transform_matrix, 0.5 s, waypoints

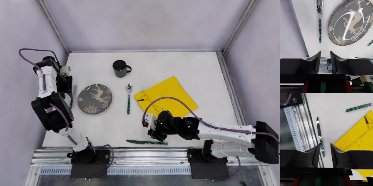R 99 -23 99, 17 69 -71, 97 -24 0, 37. L 301 443 142, 15 1 -99, 8 -100 1, 36. Camera -169 26 956, 51 2 -86, 0 -100 -2
right matrix: 0.166 0.972 0.167 0.099 0.689 -0.235 0.685 -0.023 0.706 0.001 -0.709 0.099; gripper: 0.037
left matrix: 0.985 0.084 0.148 0.301 0.084 -0.996 0.005 0.443 0.148 0.007 -0.989 0.142; gripper: 0.036

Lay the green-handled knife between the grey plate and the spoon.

right matrix: 0.071 0.994 0.085 0.077 0.703 -0.110 0.702 -0.026 0.707 0.010 -0.707 0.072
left matrix: 0.985 0.084 0.149 0.301 0.084 -0.996 0.003 0.442 0.148 0.009 -0.989 0.142; gripper: 0.037
